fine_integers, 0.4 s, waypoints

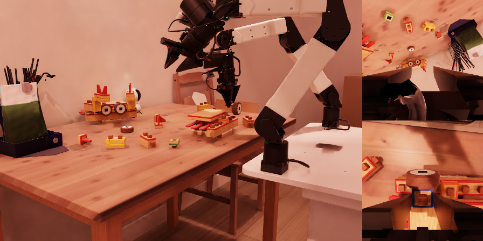R 316 -58 116, -10 -7 -99, -8 99 -7, 31. L 310 319 272, 76 -12 -64, 38 88 29, 40. Camera -296 1139 334, 56 -80 -21, -82 -58 0
31563,-5803,11631,1184,-30312,1060,3079,30955,31918,27247,6068,21858,1273,3961

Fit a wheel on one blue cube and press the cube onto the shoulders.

31804,-4410,10831,1267,-30508,-63,1832,30895,31910,27147,6061,21869,1272,4026
